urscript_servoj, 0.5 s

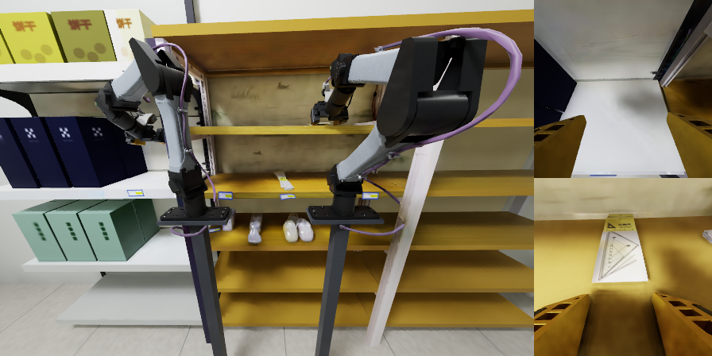R joints 1 39 54 -45 1 1, 242 -231 279, 86 0 -50, -1 -100 -1, 73. L joints 64 90 73 -40 48 48, 272 510 209, 83 0 -56, 1 -100 1, 93. Camera -445 -4 264, 95 2 -31, 1 -100 -2
servoj([0.0095, 0.6775, 0.9400, -0.7920, 0.0106, 0.0131]) # right
rq_move(55) # right
servoj([1.1206, 1.5649, 1.2682, -0.6980, 0.8435, 0.8392]) # left
rq_move(1) # left

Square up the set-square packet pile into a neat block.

servoj([0.0088, 0.7303, 0.9368, -0.7363, 0.0091, 0.0131]) # right
rq_move(174) # right
rq_move(0) # left
